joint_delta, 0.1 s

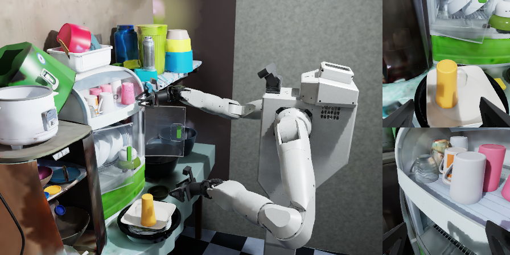R joints -68 -33 54 97 -75 -31 -20, 758 20 623, 82 56 -12, 57 -82 1, 86. L joints -22 68 -11 -133 60 4 -36, 483 280 299, 96 -13 -26, -14 -99 0, 70. Torso joints -166. Base. Head -7 36. Camera 12 1618 1116, 27 -90 -34, -96 -28 0

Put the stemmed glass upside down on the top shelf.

R523495500516515508527501 L500500500500500500500501 B500500500
